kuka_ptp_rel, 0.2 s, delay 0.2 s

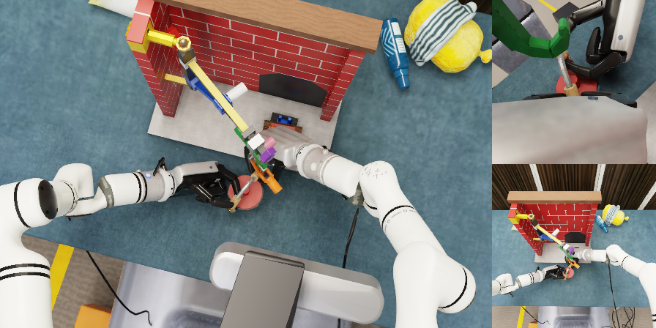R joints 79 -89 5 -53 30 -26 -70, 400 6 82, -67 32 -67, 63 72 -29, 16, tips -13 81 127, -11 121 133, -17 90 80, -35 89 75, -54 94 72. L joints -66 -90 18 -67 98 45 -115, 339 36 87, -29 -94 20, 68 -35 -65, 17, tips 20 75 128, 23 116 133, 24 86 78, 40 87 71, 58 93 65. Camera 195 -17 1360, 17 4 -98, 21 -98 0

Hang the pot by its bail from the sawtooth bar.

R: GRIP(0.0)
L: PTP_REL {A1 0.21, A2 -0.07, A3 0.33, A4 0.53, A5 0.35, A6 0.50, A7 -0.30}
L: GRIP(33.3)
L: SET_thumb({thumb_x 0.2, thumb_y -4.1, thumb_z 1.2})
L: SET_index({index_x 0.1, index_y 3.9, index_z 1.5})
